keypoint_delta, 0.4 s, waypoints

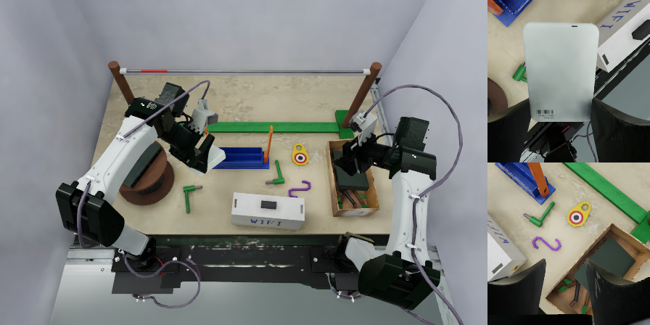R 287 732 420, -56 57 59, 74 3 67, 50. L -129 753 403, 49 87 5, 68 -34 -65, 69. Camera 957, 1 88 48, 100 -1 0

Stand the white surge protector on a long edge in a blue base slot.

R469496490515519495486482504 L597500525498474465580465422
